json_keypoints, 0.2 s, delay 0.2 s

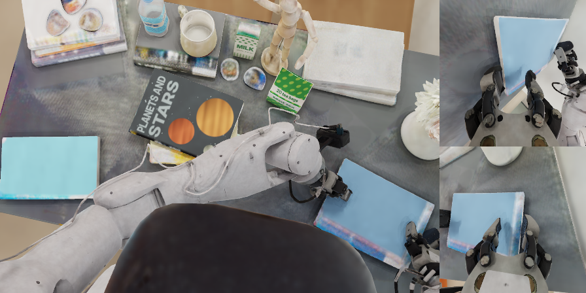R 233 -451 40, 74 3 -67, -21 -94 -27, 45. L 282 -251 40, -17 -62 -76, -19 -74 65, 45. Camera 185 7 1025, 15 3 -99, 19 -98 0
{"right": {"points": [144.8, -454.5, 120.6, 240.1, -420.7, 48.3, 226.6, -481.7, 31.1]}, "left": {"points": [302.5, -176.2, 131.7, 275.7, -275.1, 61.3, 288.0, -226.8, 19.1]}}

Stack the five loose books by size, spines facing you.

{"right": {"points": [147.5, -408.0, 129.1, 240.2, -366.2, 58.1, 232.6, -425.8, 40.7]}, "left": {"points": [277.2, -136.1, 145.3, 257.3, -232.7, 70.2, 267.1, -184.6, 31.7]}}
